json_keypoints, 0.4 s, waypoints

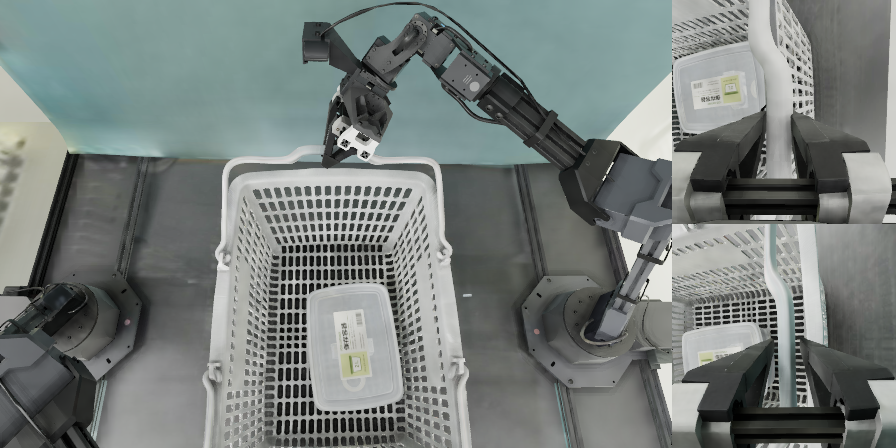R 200 12 311, -33 53 -78, 92 0 -39, 16. L -249 -8 264, 36 -45 -82, -91 1 -41, 14. Camera -142 8 840, 40 -2 -92, 0 -100 2
{"right": {"points": [239.8, -52.3, 404.7, 183.8, 11.7, 318.1, 216.8, 11.7, 304.2]}, "left": {"points": [-291.9, 45.5, 362.6, -264.3, -7.9, 257.4, -233.0, -8.2, 271.3]}}

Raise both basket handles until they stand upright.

{"right": {"points": [236.4, -48.3, 396.1, 179.4, 12.6, 308.2, 211.2, 12.7, 294.4]}, "left": {"points": [-293.5, 45.2, 357.6, -258.9, -7.8, 255.2, -240.7, -8.1, 263.5]}}
